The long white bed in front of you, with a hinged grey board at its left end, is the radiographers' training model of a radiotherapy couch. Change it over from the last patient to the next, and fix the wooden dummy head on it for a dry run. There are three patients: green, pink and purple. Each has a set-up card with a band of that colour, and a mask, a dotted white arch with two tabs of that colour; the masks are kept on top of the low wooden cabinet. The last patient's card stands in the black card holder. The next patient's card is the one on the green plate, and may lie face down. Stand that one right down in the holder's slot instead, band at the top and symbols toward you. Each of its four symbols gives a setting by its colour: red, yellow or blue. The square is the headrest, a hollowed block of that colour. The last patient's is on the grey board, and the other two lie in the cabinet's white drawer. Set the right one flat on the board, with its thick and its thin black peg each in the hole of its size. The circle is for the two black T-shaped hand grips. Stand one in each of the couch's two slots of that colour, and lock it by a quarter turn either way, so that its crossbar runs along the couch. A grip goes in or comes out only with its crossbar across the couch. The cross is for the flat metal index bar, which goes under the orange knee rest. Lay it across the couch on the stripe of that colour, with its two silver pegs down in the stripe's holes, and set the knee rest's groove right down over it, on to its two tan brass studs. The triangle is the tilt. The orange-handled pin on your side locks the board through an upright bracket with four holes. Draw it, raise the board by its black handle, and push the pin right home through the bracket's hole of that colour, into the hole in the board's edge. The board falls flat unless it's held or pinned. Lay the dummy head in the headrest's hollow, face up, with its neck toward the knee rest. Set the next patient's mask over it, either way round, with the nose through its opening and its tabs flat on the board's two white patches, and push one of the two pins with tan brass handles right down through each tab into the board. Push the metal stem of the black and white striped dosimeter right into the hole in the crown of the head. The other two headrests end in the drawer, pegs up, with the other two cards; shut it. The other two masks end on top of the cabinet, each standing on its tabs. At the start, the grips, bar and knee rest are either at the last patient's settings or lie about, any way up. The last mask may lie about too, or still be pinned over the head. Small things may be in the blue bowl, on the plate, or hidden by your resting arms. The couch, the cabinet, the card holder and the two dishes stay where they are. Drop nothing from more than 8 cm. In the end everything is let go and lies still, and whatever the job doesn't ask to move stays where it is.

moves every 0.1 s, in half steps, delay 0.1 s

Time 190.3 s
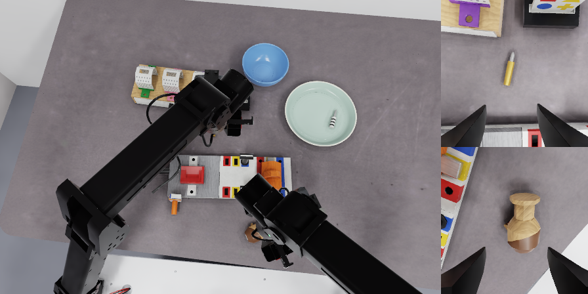C571 R523674259495600497538499407057 L497669320503596526600498495046

R499512488503502490500
R501508494503502492500
R502510498
R502514498
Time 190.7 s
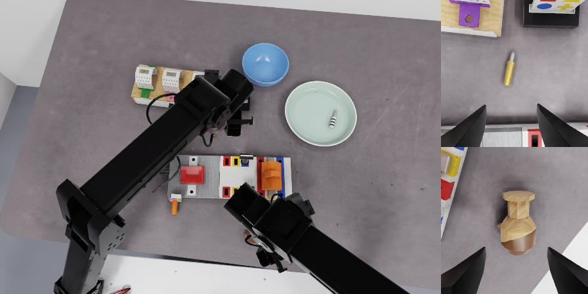C571 R522676257500600498537498407057 L497669320503596526600498495046

R502514498
R500514498
R500510500
R500504502
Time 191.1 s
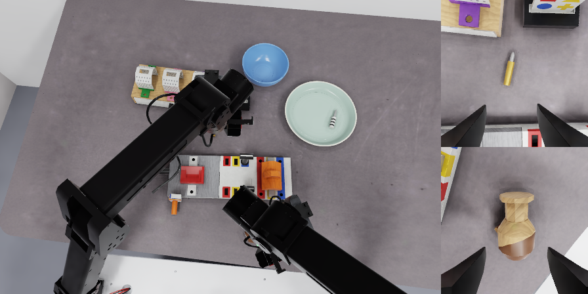C571 R522679257500600498537498407057 L497669320503596526600498495046

hold
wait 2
R502514500
R502524500
R500526500
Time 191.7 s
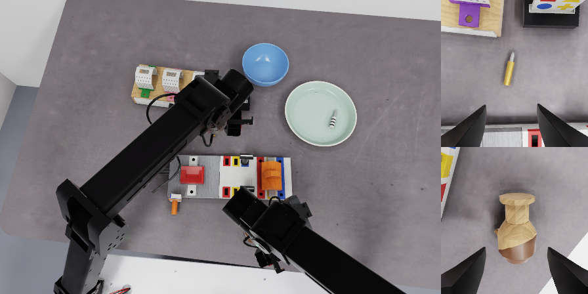C571 R522680257501600499537498407057 L497669320503596526600498495046

R498516502
R500512500
R500514500498500500500
R500516500
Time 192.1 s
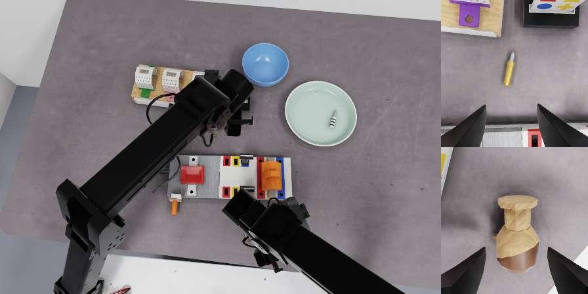C571 R522684257501600499537498407057 L497669320503596526600498495046

R500516500
R500516498
R500514498
R500508498500500500460
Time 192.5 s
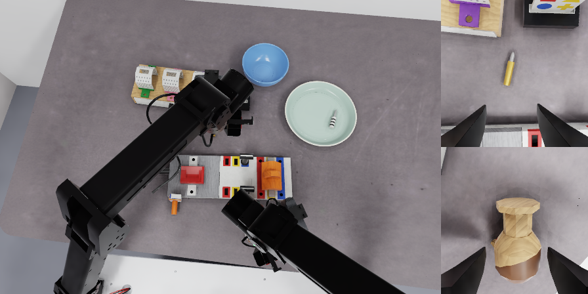C571 R522687257501600498537498407057 L497669320503596526600498495046

R498502498500500500460
R500502500498500500460
R502502500498500500461
R500500498500500500461
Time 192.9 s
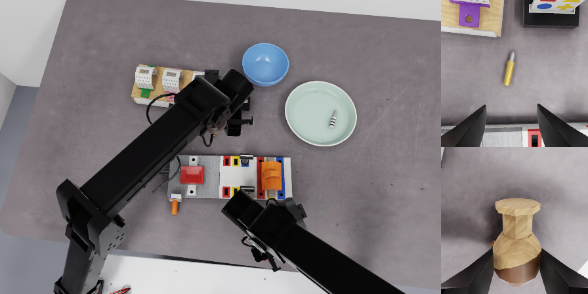C571 R522687257501600498537498407040 L497669320503596526600498495046

R500500498500500500461
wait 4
R500488498 L502480478495496492540
R500476498 L504458455489492487540
R500472500 L506456453487492487526
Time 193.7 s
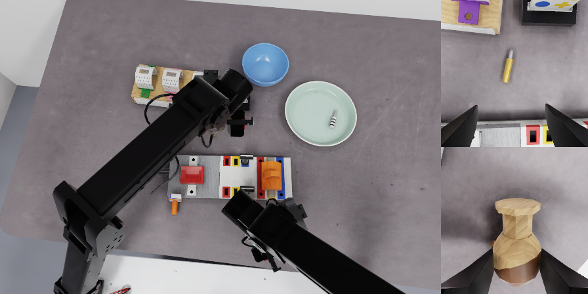C571 R522687257501600498536498407040 L497666318505597525600495496070

R498472502510494503490 L506460449485492489507
R500472504519490506490 L503460444485490489500
R499472508525486508490 L505454441487492489500
R495472514527486508490 L507454441487492489500
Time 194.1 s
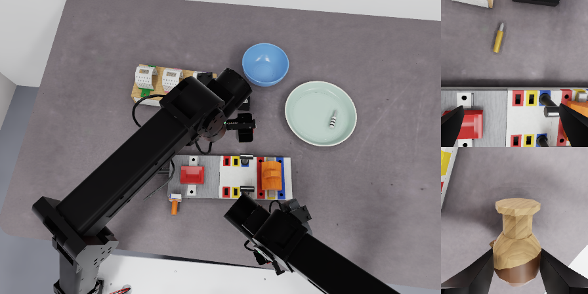C571 R522681257498600505539505408040 L499657308513597518599487502086

R493472517529486508490 L507458439485490489500
R491474517529486506490 L507458439485490489500
R490472521533486507490 L514468434483490485500
R488470523537486509490 L520480430480488484500
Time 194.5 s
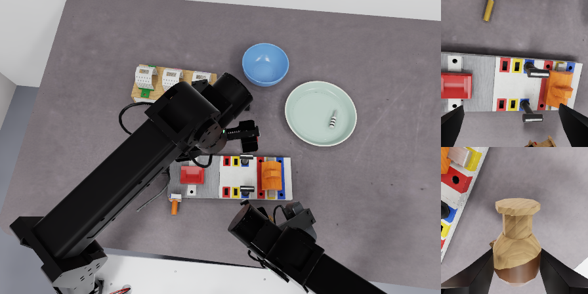C571 R521677258493598521546522414040 L501648297521597512597478508086

R490474521529490508490 L518492448485490487500
R486472527533490507490 L514510477492492495500
R483466534539488509490 L511526493
R479460540545488510490 L508522497
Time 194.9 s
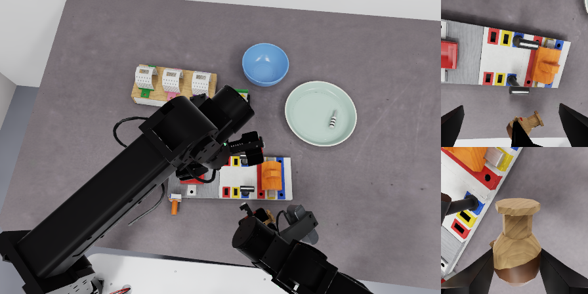C571 R520673261486592538550539423040 L504647289527596505595473514086

R478460542547490510490 L504510500
R476460544547492510490
R474458544547494512490 L498504500
R474456546549496512490 L498504500
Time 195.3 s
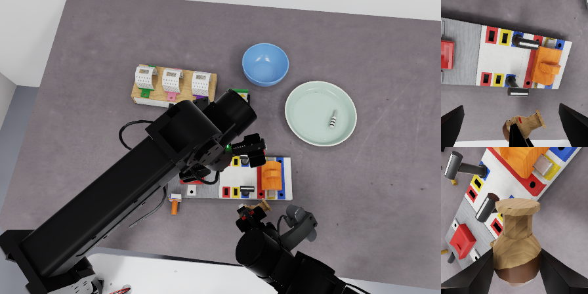C571 R517668267479578559551561439040 L505648289527596505595472515086

R474456548549498512490 L498504500
R472454551549500514490 L498504500
R470454551549502514490 L498504498
R470454551550504516490
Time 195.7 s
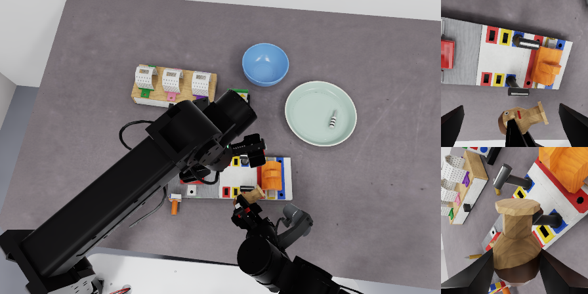C571 R513664275474557578548578459040 L505649289527596505595473515086

R472454549550506516490
R474454544546510516490
R477458538540510517490
R484464527529508513490
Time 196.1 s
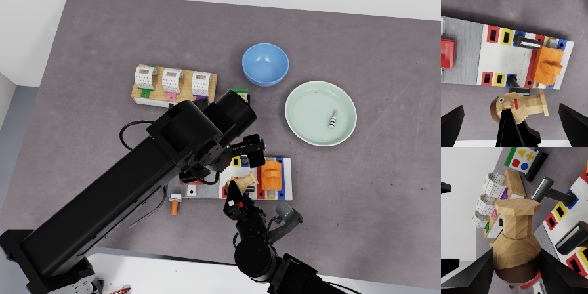C571 R509660282474533591541589479040 L505649289527596505595473515086

R488470521525506512490
R490474519521508510490
R489478517519506510490
R491478517519506510490
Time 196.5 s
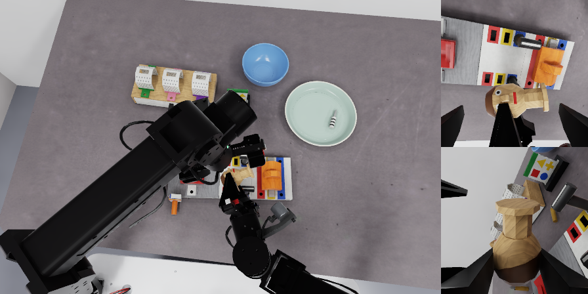C571 R507658286478518596534593490040 L505649289526596505595473515086

R491478513515504509490
R493480513519508510490
R493484515523512514490
R493484511521510514490
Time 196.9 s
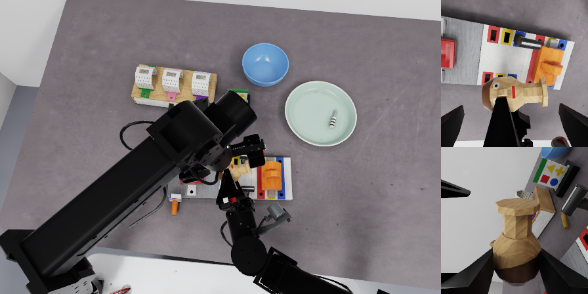C571 R506659289482508598530595497040 L505649289526596505595473515086

R494478505515506511490
R496480500508502505490
R498486500
R496490500
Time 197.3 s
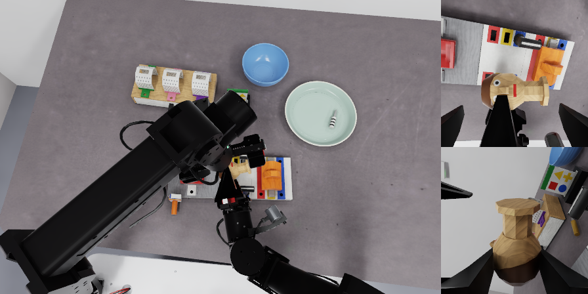C571 R506657289485502599526597502040 L505649289526596505595473515086

R496490500
R496492500
R498496498
hold
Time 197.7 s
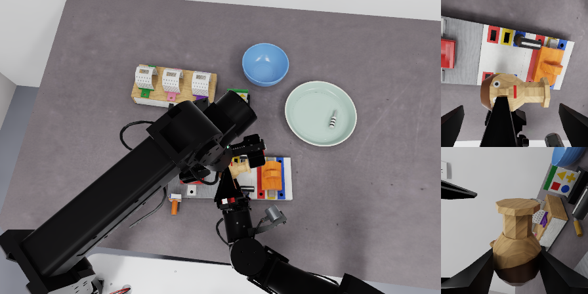C571 R505656289485501599526597503040 L505649289526596505595473515086

hold
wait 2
L506510501500502498500
L512520501
L514526501
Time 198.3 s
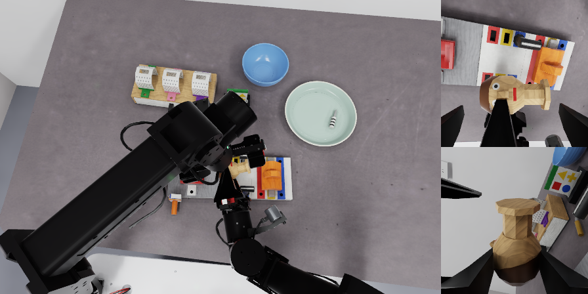C571 R505656289485501599526597503040 L505650289527596505595473515086

L514526501
L510524503
L506514501
L506514501
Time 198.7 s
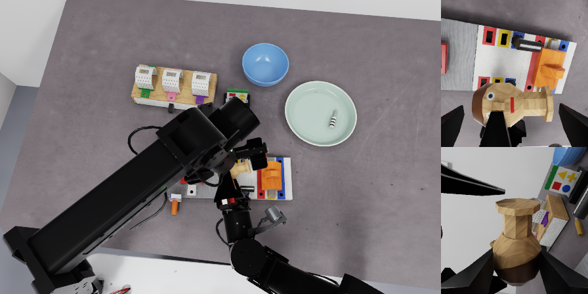C571 R505656289485501599526597503040 L507654289527596505595472514086

L506516499
L506518499
L506518501
L506516501
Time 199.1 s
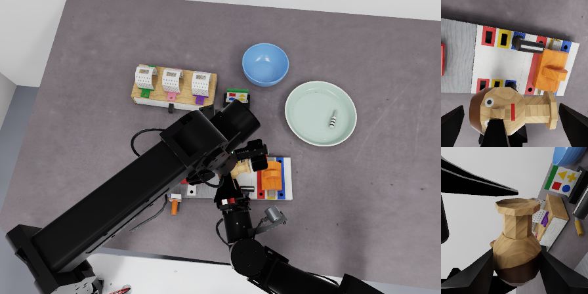C571 R505656289485501599526597503040 L507657289527596505595472514086

L506512499500500500460
L504508500500500500460
L502504500500500500460
L500504502500500500460
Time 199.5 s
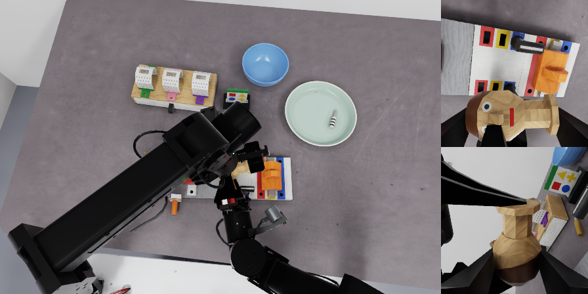C571 R505656289485501599526597503040 L508658289528596505595472514070

L500504502500500500460
L500502502500500500460
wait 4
R500500502500500500514
R500498502500500500513
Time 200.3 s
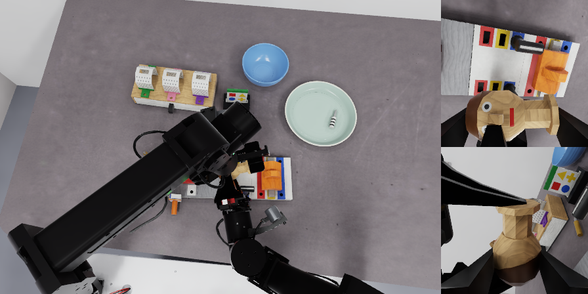C571 R505656289485501599526597503041 L508658289528596505595472514070

R500498502500500500511
hold
R500504500
R500504500
